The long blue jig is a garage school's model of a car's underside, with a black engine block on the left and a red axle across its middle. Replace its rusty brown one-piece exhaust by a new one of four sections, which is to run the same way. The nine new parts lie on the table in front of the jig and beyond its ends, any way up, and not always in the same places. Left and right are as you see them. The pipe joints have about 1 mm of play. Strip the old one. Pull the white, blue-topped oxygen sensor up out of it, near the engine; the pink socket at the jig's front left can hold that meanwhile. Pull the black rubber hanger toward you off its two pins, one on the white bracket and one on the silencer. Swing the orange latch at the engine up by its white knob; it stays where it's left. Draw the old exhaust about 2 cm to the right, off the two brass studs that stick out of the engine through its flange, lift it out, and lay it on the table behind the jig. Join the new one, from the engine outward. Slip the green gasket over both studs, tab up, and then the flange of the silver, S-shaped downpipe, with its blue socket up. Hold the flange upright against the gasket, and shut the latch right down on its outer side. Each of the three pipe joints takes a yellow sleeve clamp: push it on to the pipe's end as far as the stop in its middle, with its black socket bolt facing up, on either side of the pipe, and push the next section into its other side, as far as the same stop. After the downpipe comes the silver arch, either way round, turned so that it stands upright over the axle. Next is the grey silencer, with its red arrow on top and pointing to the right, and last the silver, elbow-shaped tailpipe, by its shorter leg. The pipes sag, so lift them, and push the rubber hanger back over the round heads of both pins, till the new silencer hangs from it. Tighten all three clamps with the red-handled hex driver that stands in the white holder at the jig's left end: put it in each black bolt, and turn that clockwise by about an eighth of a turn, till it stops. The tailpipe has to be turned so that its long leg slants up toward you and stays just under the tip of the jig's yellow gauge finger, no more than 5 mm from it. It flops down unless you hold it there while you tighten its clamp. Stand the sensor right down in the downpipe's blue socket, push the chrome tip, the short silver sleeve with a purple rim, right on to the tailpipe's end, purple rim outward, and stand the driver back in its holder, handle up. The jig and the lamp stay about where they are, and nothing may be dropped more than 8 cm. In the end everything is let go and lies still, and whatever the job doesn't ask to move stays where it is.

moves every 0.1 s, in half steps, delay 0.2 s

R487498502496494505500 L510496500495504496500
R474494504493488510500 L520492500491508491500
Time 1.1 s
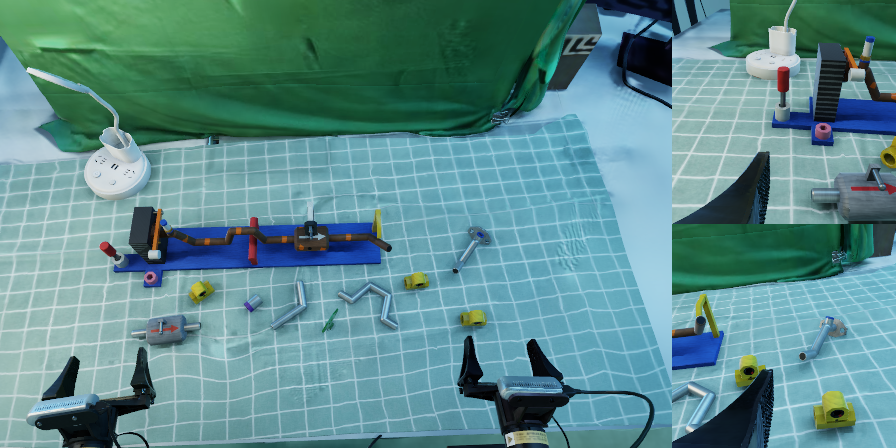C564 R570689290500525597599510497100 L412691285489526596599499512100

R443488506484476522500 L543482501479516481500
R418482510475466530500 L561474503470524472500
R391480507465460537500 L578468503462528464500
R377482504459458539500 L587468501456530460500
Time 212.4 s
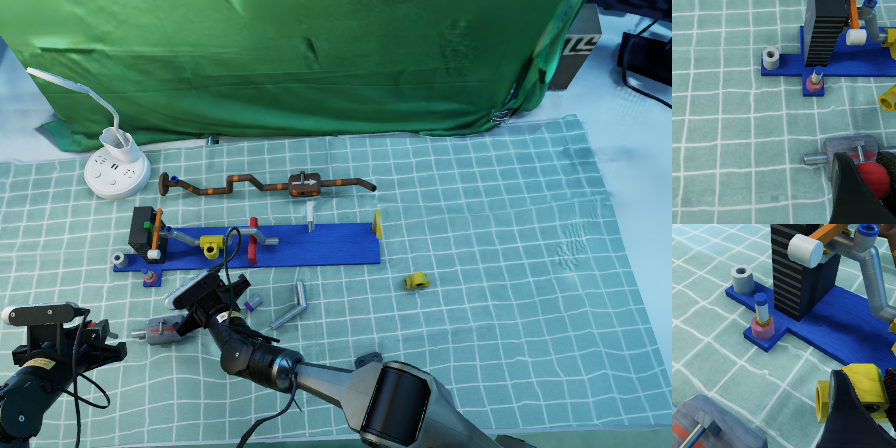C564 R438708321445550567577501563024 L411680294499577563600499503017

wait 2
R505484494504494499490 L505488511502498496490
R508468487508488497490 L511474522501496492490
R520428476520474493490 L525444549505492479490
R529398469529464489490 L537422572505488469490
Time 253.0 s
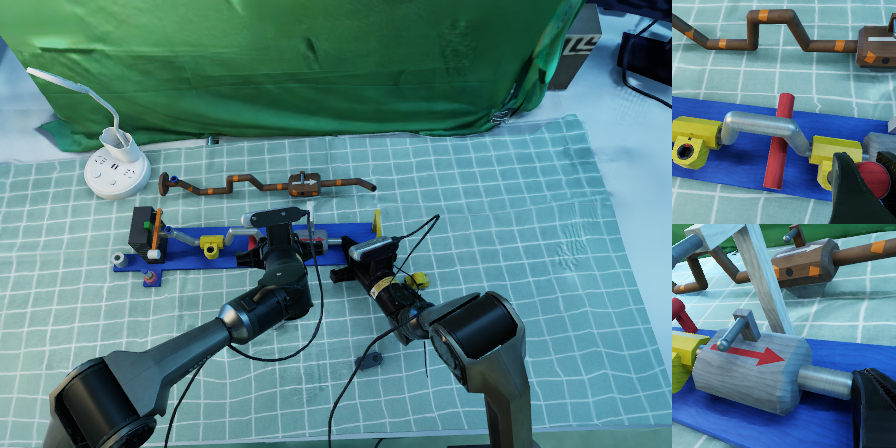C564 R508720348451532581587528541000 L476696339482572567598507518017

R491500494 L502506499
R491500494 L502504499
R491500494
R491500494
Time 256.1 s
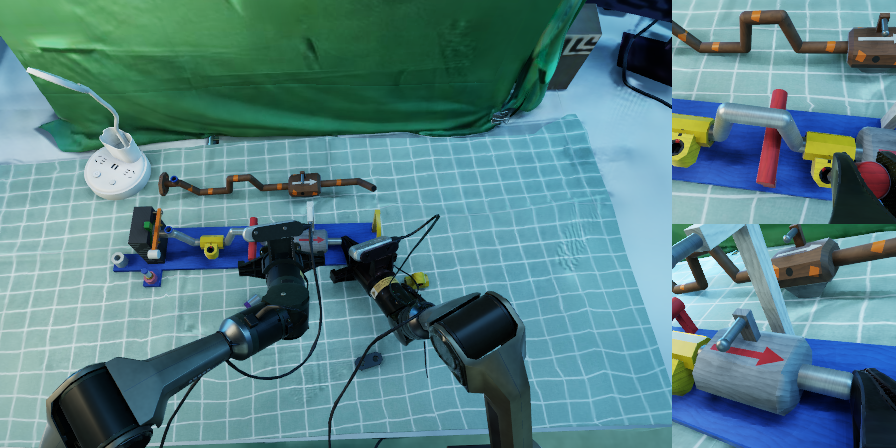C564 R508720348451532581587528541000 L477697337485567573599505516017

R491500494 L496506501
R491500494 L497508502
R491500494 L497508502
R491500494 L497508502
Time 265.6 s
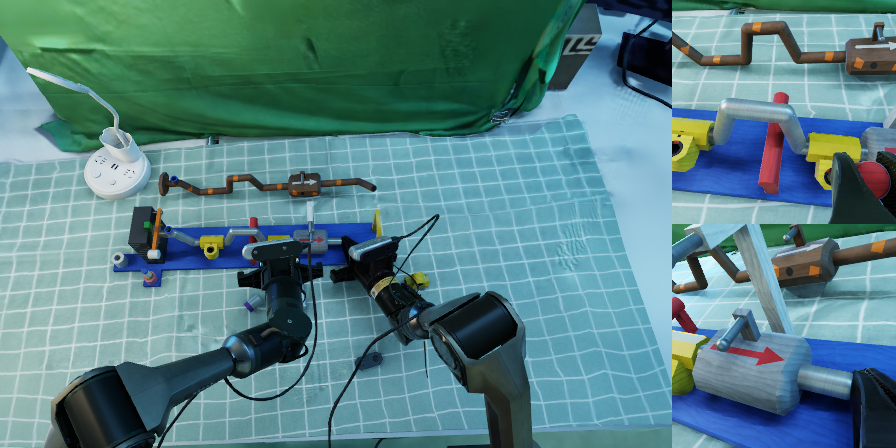C564 R508720348451532581587527541000 L477700335485557581599505515017

R491500494 L500502510490500500490
R491500494 L500502510489500498490
R491500494 L500502510489500498490
R491500494 L501502509490500500490
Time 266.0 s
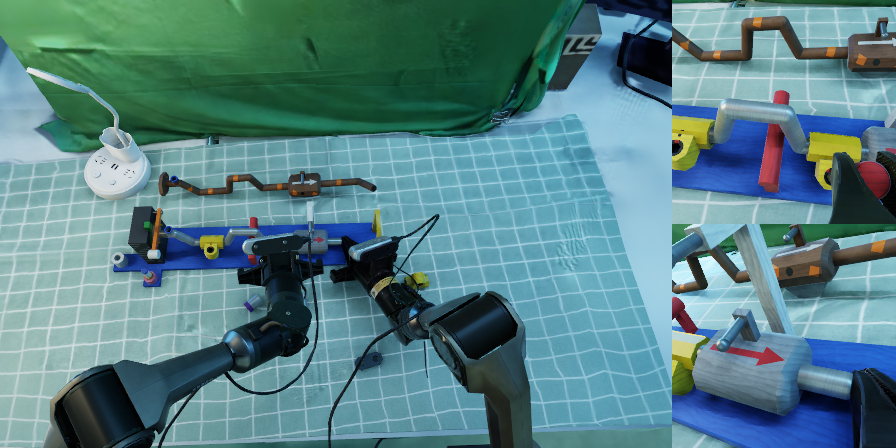C564 R508720348451532581587527541000 L477700336485561578599505515017

R491500494 L501502509490500500490
R491500494 L501502509490502500490
R491500494 L501502512490502500490
R491500494 L501502512490502500490
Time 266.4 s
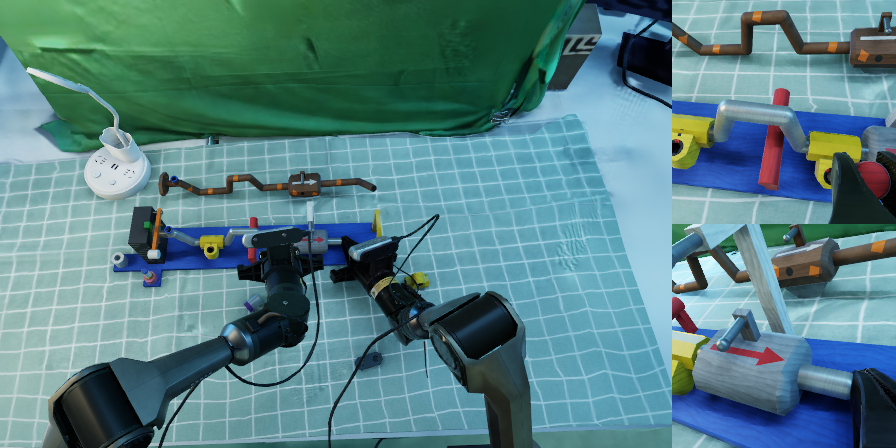C564 R508720348451532581587527541000 L476700336485565574599506515017

R491500494 L501502512490500500490
R491500494 L501502512490500500490
R491500494 L501502512490500500490
R491500494 L501504512490500500490
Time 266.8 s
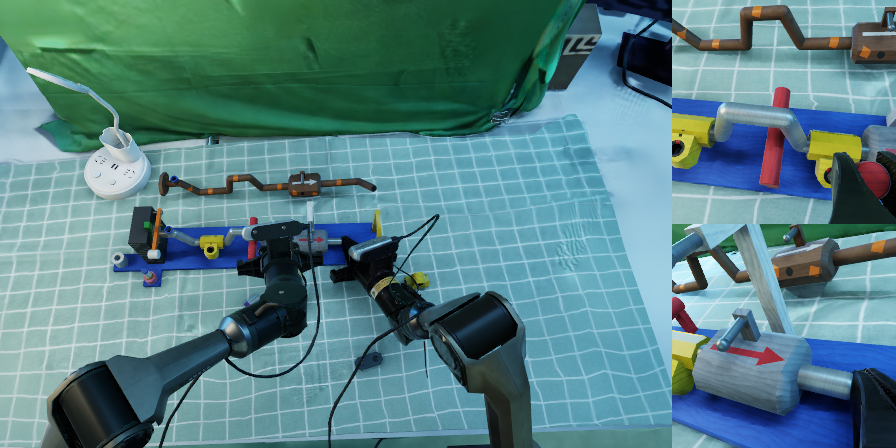C564 R508720348451532581587527541000 L477699337485569571599506515017

R491500494 L498504511490500500490
R491500494 L498504511491500501490
R491500494 L498504511491500501490
R491500494 L499504513491500501490
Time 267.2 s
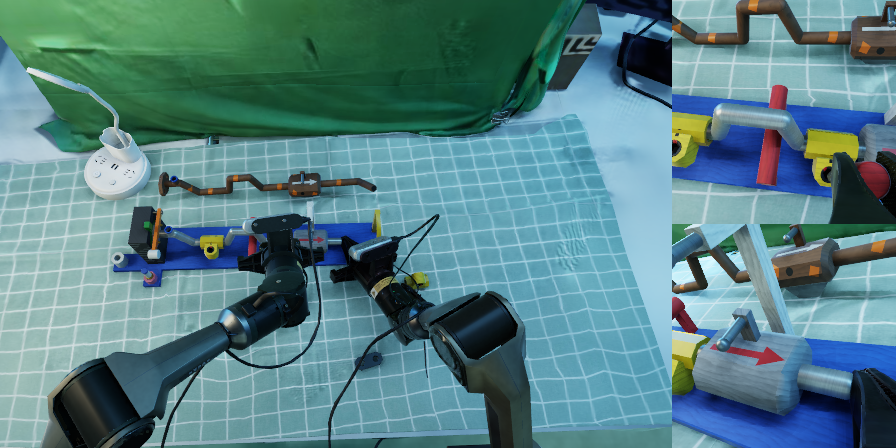C564 R508720348451532581587527541000 L477699338485573567599506515017

R491500494 L498504514490500500490
R491500494 L498502514490500500490
R491500494 L498502514491500501490
R491500494 L499502513491500501490
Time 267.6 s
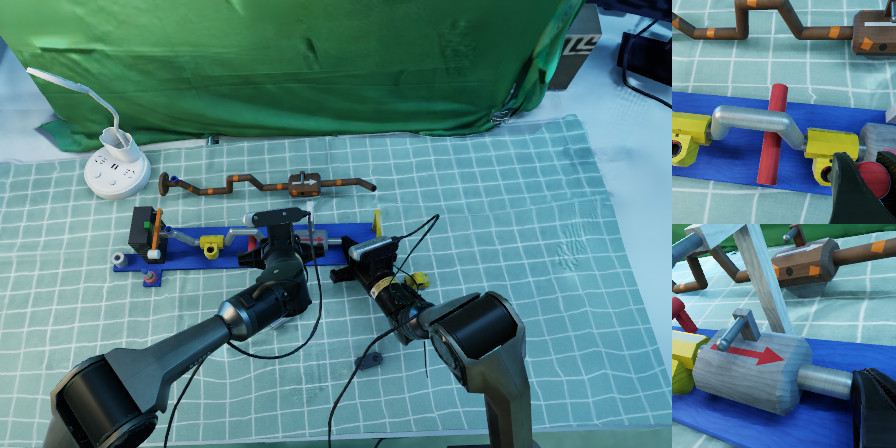C564 R508720348451532581587527541000 L477699339485576563599507515017

R491500494 L499504513491500501490
R491500494 L499504513492500499490
R491500494 L498504514492500499490
R491500494 L498502514492500499490
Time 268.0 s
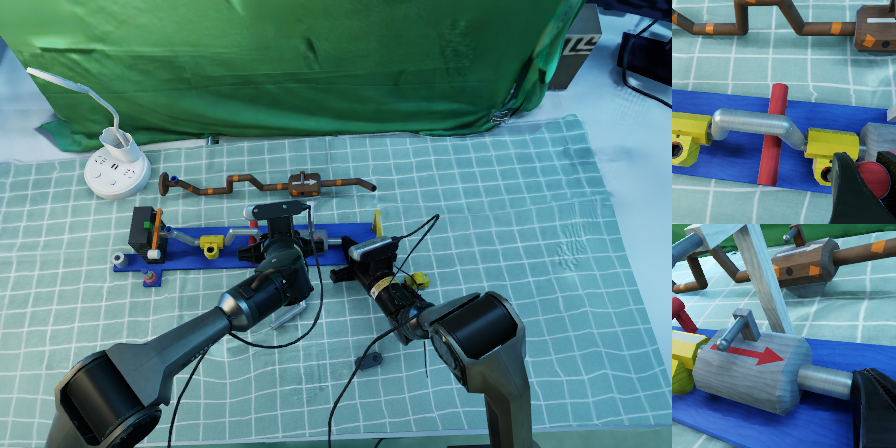C564 R508720348451532581587527541000 L477698340485579559599507515017

R491500494 L499502513491500501490
R491500494 L499504513491500501490
R491500494 L499504513491500501490
R491500494 L498504514492500499490
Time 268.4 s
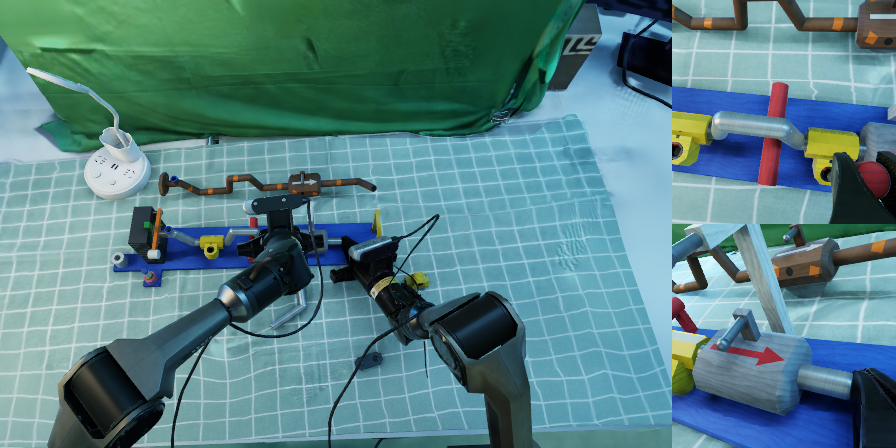C564 R508720348451532581587527541000 L477698341485582555599508515017

R491500494 L498504514492500499490
R491500494 L499502516492500499490
R491500494 L499502516493500500490
R491500494 L498502514493500500490
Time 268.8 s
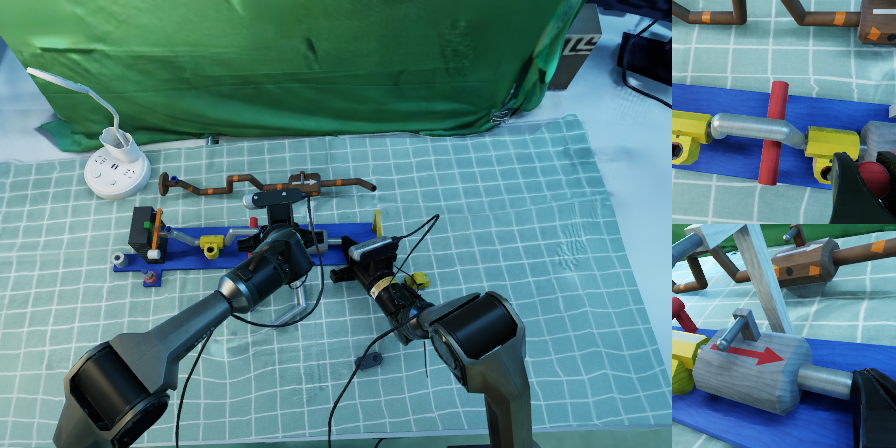C564 R508720348451532581587527541000 L477698341485585551599508515017

R491500494 L498504511494500502490
R491500494 L498504511
R491500494 L498504511
R491500494 L498504511
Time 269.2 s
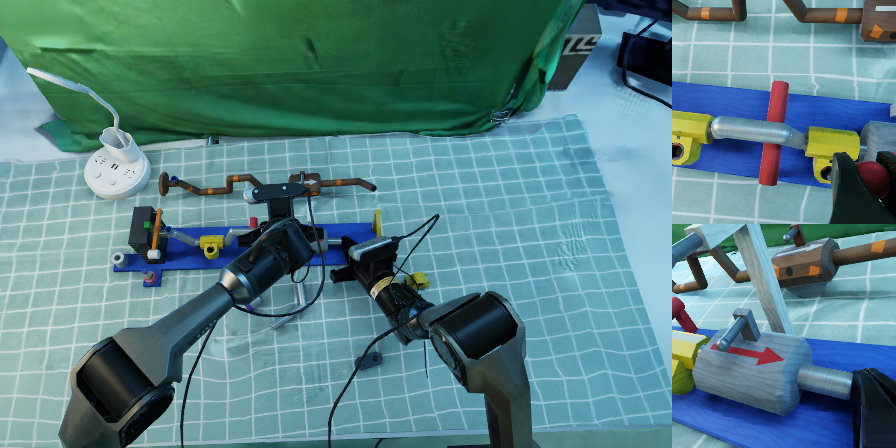C564 R508720348451532581587527541000 L477698342484587547598509515017

R491500494 L498504511
R491500494 L500504510
R491498494 L502502506
R491500494
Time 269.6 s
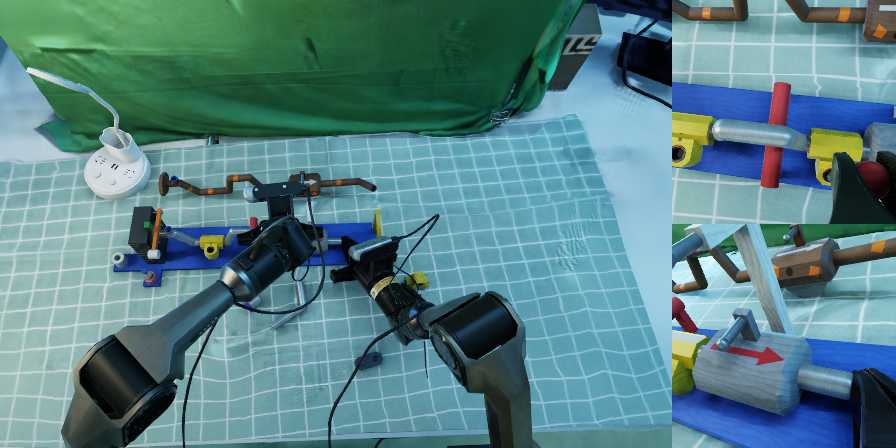C564 R508720348451532581587527541000 L476698343484587547598510515017

R491500494
R491500494
R491500494
R491500494
R491500494
R491500494
R491500494
R497498495 L500494500
R500498497 L502486499
R512500499 L502474499
R522502499498500501500 L498466497
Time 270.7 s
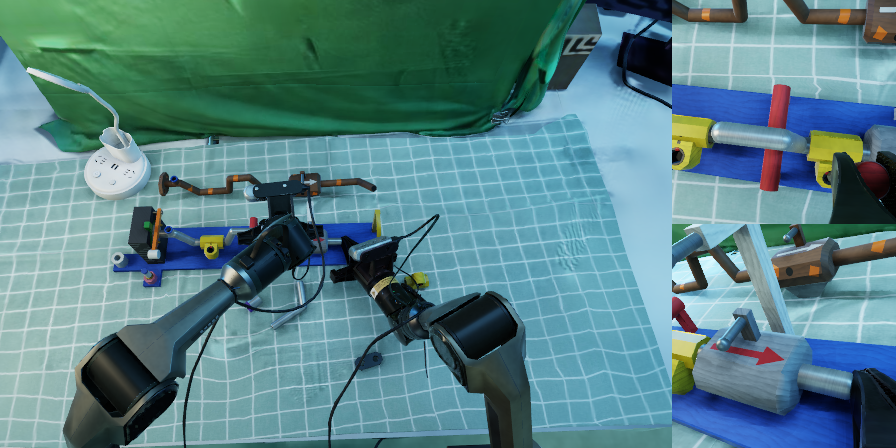C564 R508720348451532581587527541000 L477698344484587547598510515017

R524500492497500502500 L491464491496502501490
R528498487492500503500 L487464485493506500490
R517494468484498504500 L474468474492514499490
R506488457476494508500 L462470468490520497490
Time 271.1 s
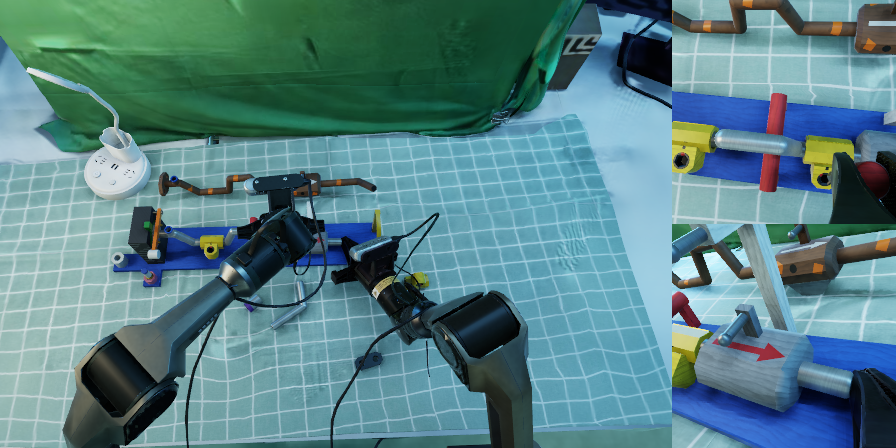C564 R508720347449533579586527544000 L477694343485587546599510513017

R490482438464492508500 L449476456487528495490
R474474425456488507500 L445480451487534492490
R453470418453486499514 L436480442489540488490
R433462413455482495506 L430476437494542485490
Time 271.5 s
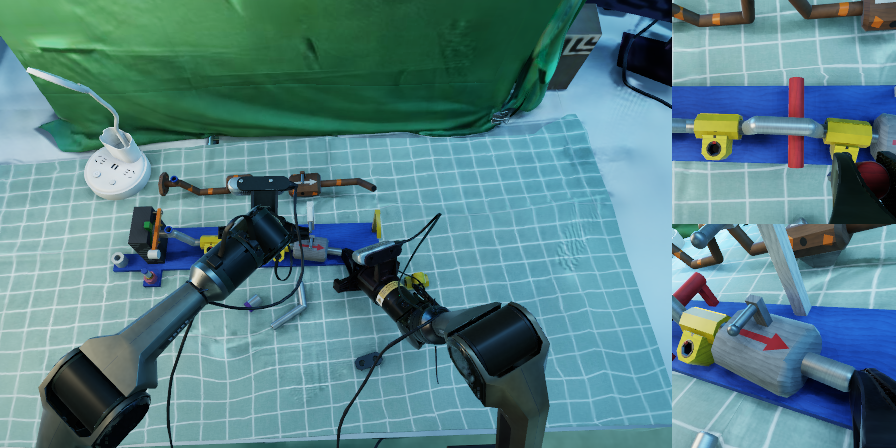C564 R508720338446547570584537540000 L469690337492591541600509499017

R412458425463484487507 L424474432502542482490
R402454442473488483500 L423472430508540480490
R443478482479516471513 L427474432514534482490
R465496510486534463510 L432474436521530485490
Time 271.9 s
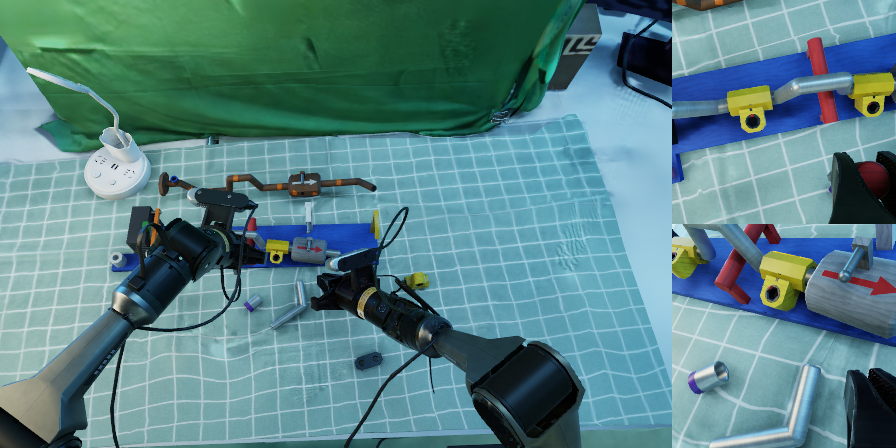C564 R491714322442565548581540544009 L455686326509592538597500477017

R472502530499542464512 L439476446526522489490
R477512544508548467508 L445478451527516490490
R485518555515548472509 L455480461527510493490
R493520559518548480506 L461482466525506494490
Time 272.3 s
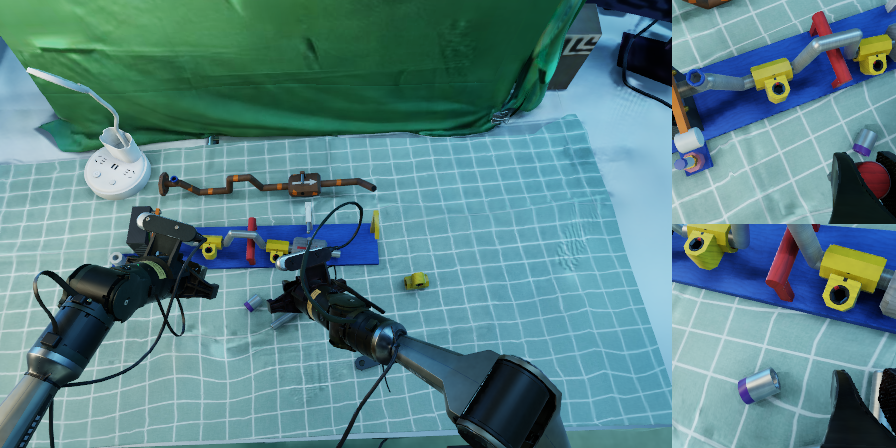C564 R479712323466575556593520530026 L443682316522586547593497463017

R502520558518544487506 L470486475522504496490
R509518557516542491500 L476488480519502496490
R517516552512534496500 L486492488515500497490
R522516548510530497500 L491494491510500497490
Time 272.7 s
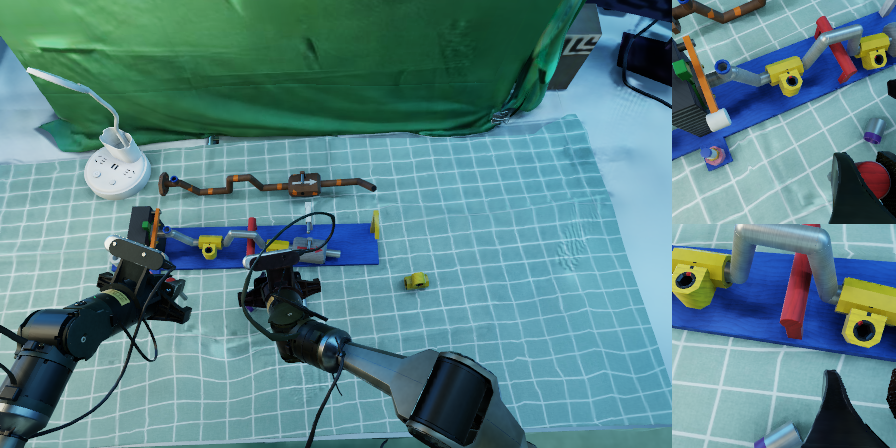C564 R473713328480570568598511518033 L438680312524580555592499460017

R526514540506524498500 L497496495506498498490
R527514535502520499500 L499496498
R529512526498516501500
R531512522497514500500
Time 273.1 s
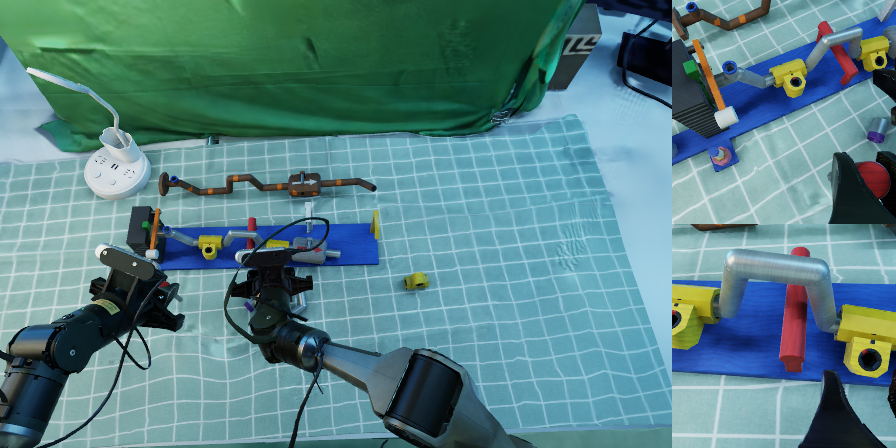C564 R472714332487566574599508510033 L437680311525578557592500460017

R532514521497514500500
R531514522497512500500
R532514521496512501500
R527512517497510500500
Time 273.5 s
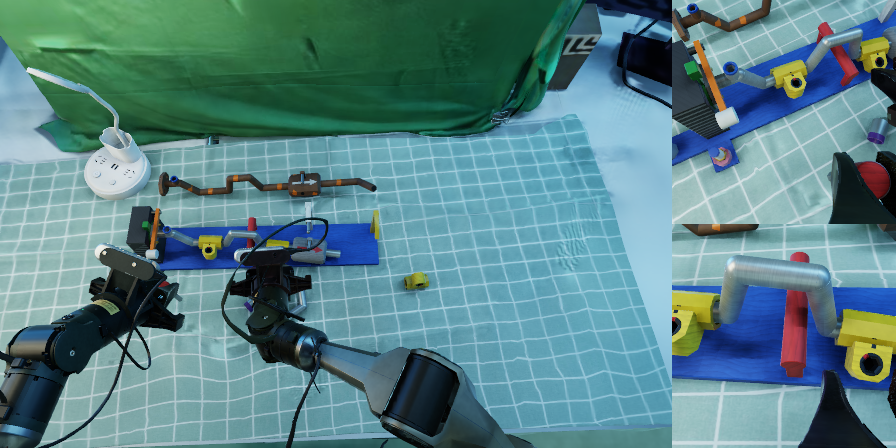C564 R472714333488566574599508509033 L437679311525578558592500460017

R522510514497508500500
R515508507497506500500
R507506500
R503504498
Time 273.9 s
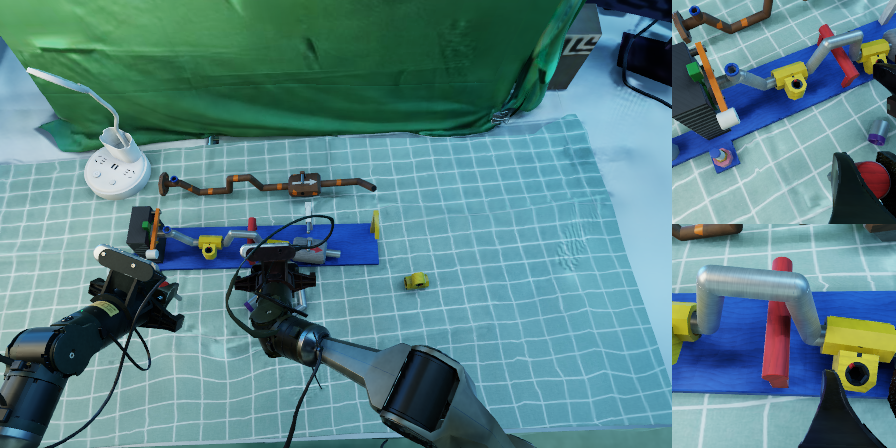C564 R475715335490567574600508506033 L437679311525578558592500461017

hold
hold
R501506502496504501500
R501510504491508501500
R498514511486514501500
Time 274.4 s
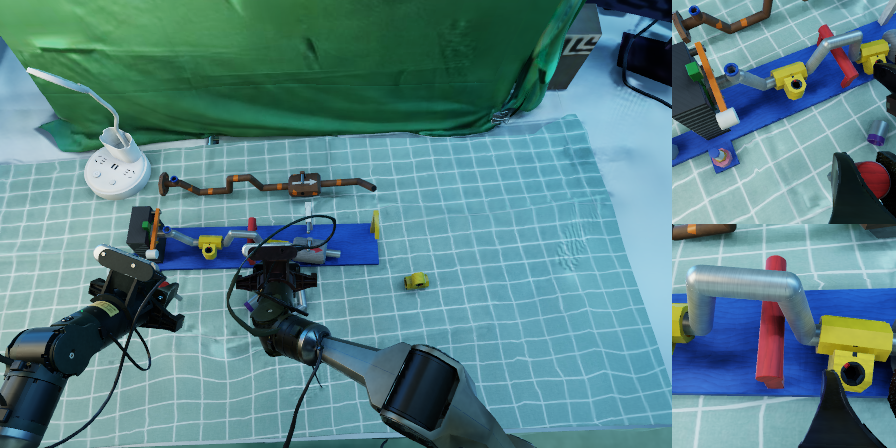C564 R476716335492568573600509503033 L437679311525577558592500461017

R493514515480518500500
R493514515483514500500
R495516513487510499500
R497512512494504499500
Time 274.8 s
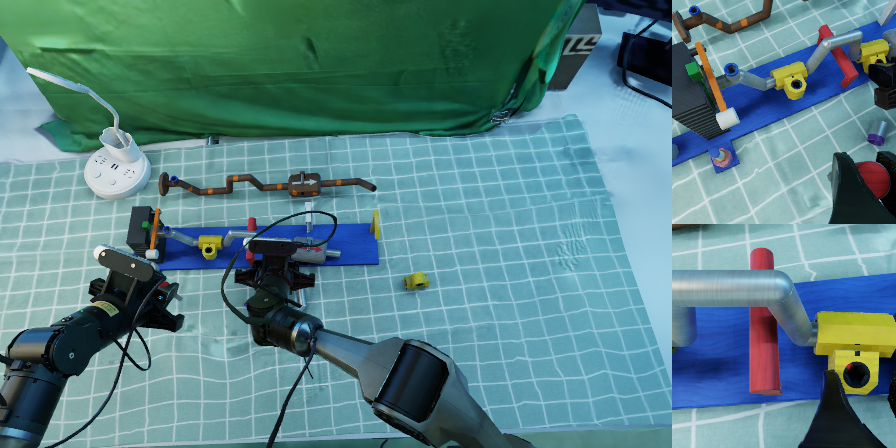C564 R475719336498574567599509493033 L437679311525577558592500461017

R495506511
R494498509
R495496506
R495494506
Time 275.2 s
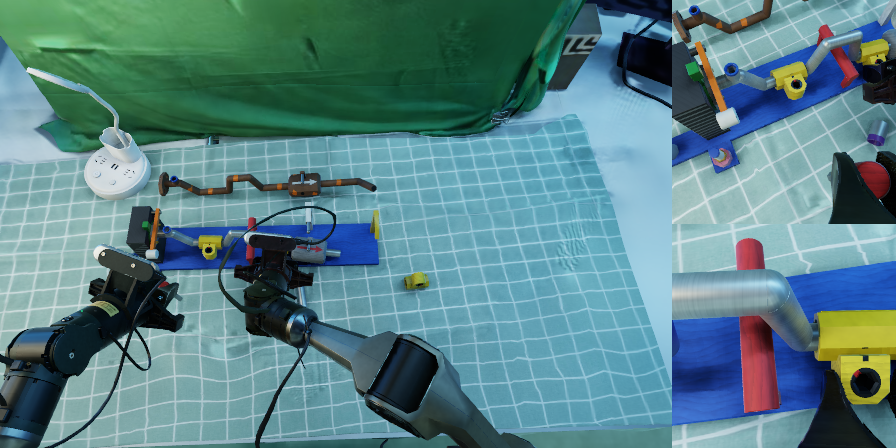C564 R475722337500576565599508490033 L437679311525577558592500461017

R494492505
R495492503
R495492503500498500494
R495494503500498500494
R497496502
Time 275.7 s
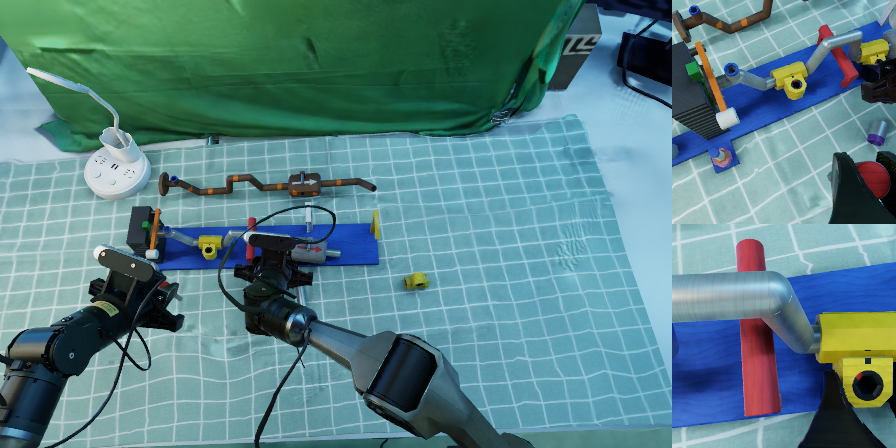C564 R475721338500576565599508490031 L437679311525577558592500461017

hold
hold
hold
R500500500500500500483
